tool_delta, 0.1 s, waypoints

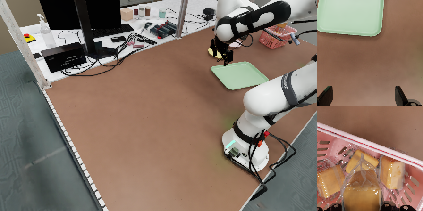R 1207 576 1638, -2 100 -6, 63 6 77, 41. L 386 514 812, 28 95 14, 43 0 -91, 89. Camera 767, 7 75 66, 100 -10 0

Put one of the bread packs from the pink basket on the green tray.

R498467459500500500501 L500500501500499500500
